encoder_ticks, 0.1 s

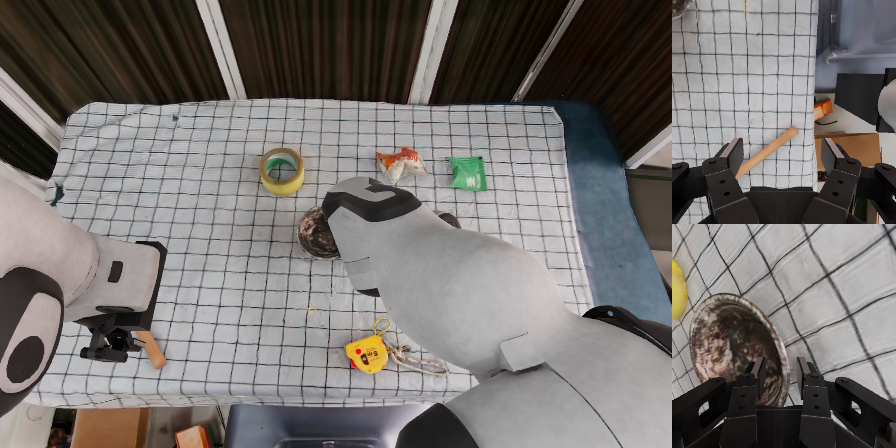R joints 21 28 1 -125 87 162 -74, 546 -29 37, 27 44 -86, -44 -74 -52, 29. L joints 0 -40 1 -153 0 112 44, 326 251 306, -2 -1 -100, -100 -2 2, 68. Camera 222 -25 866, 41 3 -91, 5 -100 -1
2290,2365,2062,623,3035,3897,1201,29,2044,1589,2059,304,2048,3320,2548,68

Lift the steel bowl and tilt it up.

2290,2365,2062,623,3035,3897,1199,0,2025,1689,2080,378,2019,3278,2601,45
